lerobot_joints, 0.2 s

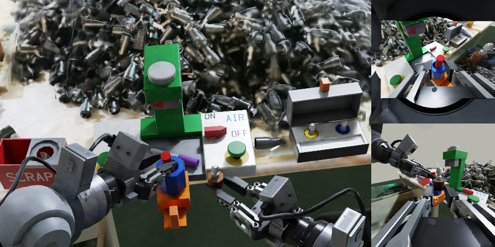R joints -2 24 -58 116 67 18 6, 524 -42 129, 69 73 0, 73 -69 -4, 26. L joints -16 -35 51 -114 -89 28 -18, 580 38 132, 67 -58 -47, -66 -75 0, 31. Camera -4 -1 850, 68 0 -73, -8 -99 -7
{"right_j1.pos": -2.2, "right_j2.pos": 23.7, "right_j3.pos": -57.6, "right_j4.pos": 116.2, "right_j5.pos": 67.4, "right_j6.pos": 18.1, "right_j7.pos": 6.0, "right_grip.pos": 26, "left_j1.pos": -16.2, "left_j2.pos": -34.9, "left_j3.pos": 50.8, "left_j4.pos": -113.6, "left_j5.pos": -88.9, "left_j6.pos": 27.8, "left_j7.pos": -18.1, "left_grip.pos": 32}

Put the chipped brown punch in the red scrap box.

{"right_j1.pos": -2.2, "right_j2.pos": 23.7, "right_j3.pos": -57.6, "right_j4.pos": 116.2, "right_j5.pos": 67.4, "right_j6.pos": 18.1, "right_j7.pos": 6.0, "right_grip.pos": 0, "left_j1.pos": -17.8, "left_j2.pos": -30.9, "left_j3.pos": 49.4, "left_j4.pos": -118.1, "left_j5.pos": -90.9, "left_j6.pos": 30.1, "left_j7.pos": -17.5, "left_grip.pos": 33}
